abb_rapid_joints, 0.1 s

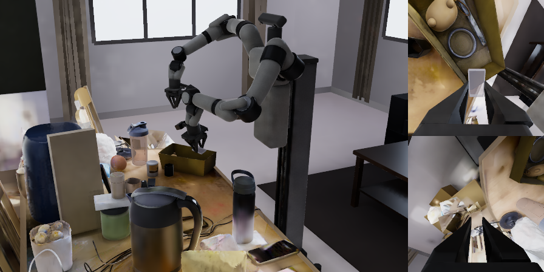R joints -64 92 -74 -104 -28 -40 -52, 306 -384 212, 0 1 -100, 66 75 1, 21. L joints -40 19 -61 -106 39 90 -23, 306 -36 115, -27 -18 -95, -89 -34 32, 30. Camera 913 1703 845, -32 -88 -34, -94 34 0
T_ROB_R: MoveAbsJ [-63.8,91.6,-73.6,-104.0,-27.8,-40.3,-52.0], vmax, fine, tool0;
T_ROB_R: g_MoveTo 21.4;
T_ROB_L: MoveAbsJ [-40.4,18.7,-61.2,-106.1,38.7,89.6,-23.0], vmax, fine, tool0;
T_ROB_L: g_MoveTo 29.6;

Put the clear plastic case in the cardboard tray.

T_ROB_R: g_MoveTo 21.1;
T_ROB_L: MoveAbsJ [-39.3,15.0,-62.7,-96.8,79.3,83.3,18.5], vmax, fine, tool0;
T_ROB_L: g_MoveTo 0.0;
